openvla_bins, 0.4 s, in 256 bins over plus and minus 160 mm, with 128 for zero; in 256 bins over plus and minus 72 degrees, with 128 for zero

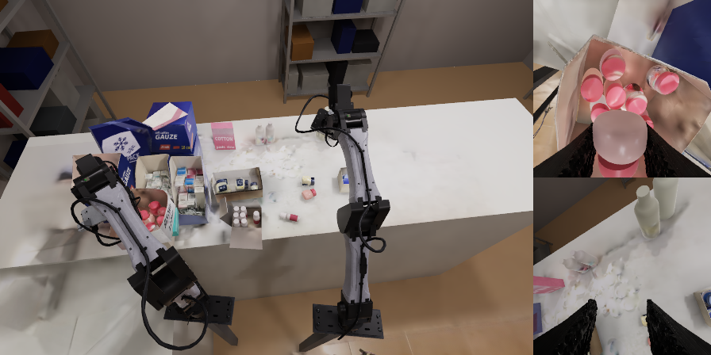R 189 -174 962, -9 -12 99, 90 43 13, 46. L -385 112 803, -15 42 90, -44 -84 32, 41. Camera 967, 1 -57 -82

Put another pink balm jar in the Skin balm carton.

156 127 129 129 132 133 122 128 141 147 120 134 124 0
